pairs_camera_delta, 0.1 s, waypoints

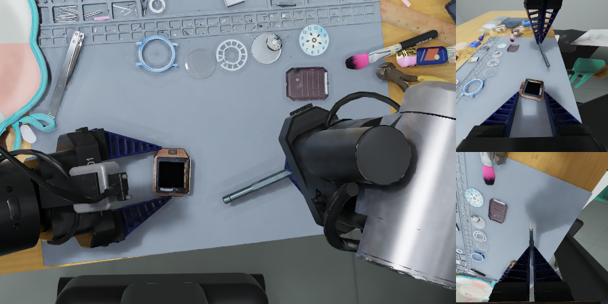R 72 21 665, -15 -3 99, 42 90 9, 8. L -79 25 690, 80 -17 58, 19 98 2, 56. Camera 707, 11 0 -99

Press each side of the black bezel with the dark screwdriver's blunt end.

R: position x=-5 y=-21 z=-9 rotation rx=+2.0 ry=+3.3 rz=-8.3 grip=-5 | L: position x=+0 y=+0 z=+0 rotation rx=+0.1 ry=+0.1 rz=+0.0 grip=-3
